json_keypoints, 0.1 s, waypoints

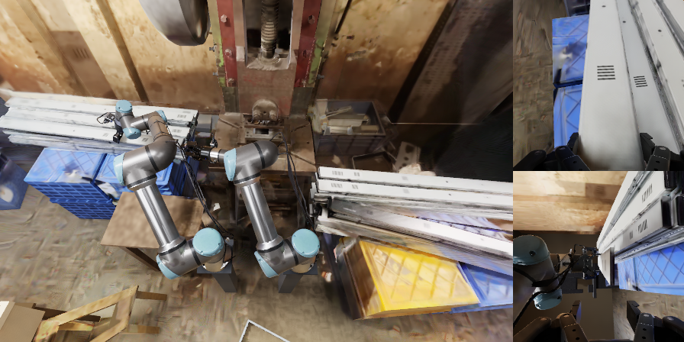R 527 407 161, 25 96 -9, -3 -9 -100, 60. L 667 832 106, 11 49 -87, 98 -21 0, 75. Camera -330 -10 1208, 57 1 -82, 1 -100 -1
{"right": {"points": [496.2, 291.7, 172.8, 527.6, 410.8, 201.1, 525.5, 403.6, 121.8]}, "left": {"points": [654.0, 773.1, 209.9, 712.8, 821.7, 105.9, 620.4, 841.5, 105.8]}}

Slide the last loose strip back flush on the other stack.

{"right": {"points": [493.7, 281.0, 175.8, 524.4, 400.2, 204.7, 523.3, 393.1, 125.2]}, "left": {"points": [714.9, 788.5, 168.6, 754.7, 838.8, 63.7, 702.5, 851.1, 63.5]}}
